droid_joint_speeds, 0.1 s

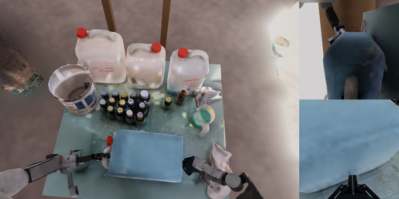R joints -32 62 -5 -108 29 -4 41, 293 -170 63, 32 79 -52, 93 -38 0, 0. L joints -57 69 120 -84 60 -22 71, 282 176 125, 23 -97 1, 1 -1 -100, 24. Camera 146 -30 1109, 41 3 -91, 8 -100 0

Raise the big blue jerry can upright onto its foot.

[0.06, -0.04, -0.07, -0.04, -0.05, 0.07, -0.04, 1.00, -0.04, 0.05, 0.00, 0.02, 0.06, -0.06, -0.01, 1.00]
